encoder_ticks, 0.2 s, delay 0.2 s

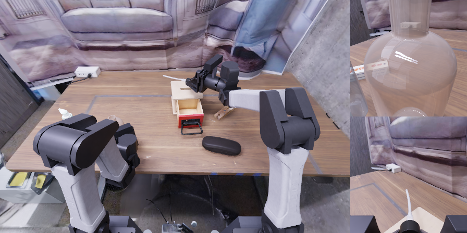R joints 10 123 86 32 -41 -3, 566 -37 178, 62 78 -6, 78 -63 0, 27. L joints -16 109 17 78 -48 -8, 355 275 25, 83 54 -17, 54 -84 -5, 66. Camera -66 20 618, 69 1 -72, 1 -100 -1
2162,3444,3030,2412,1580,2015,27,1865,3290,2246,2932,1498,1959,66

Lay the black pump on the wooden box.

2160,3494,3026,2476,1630,2025,15,1869,3290,2236,2957,1483,1937,50
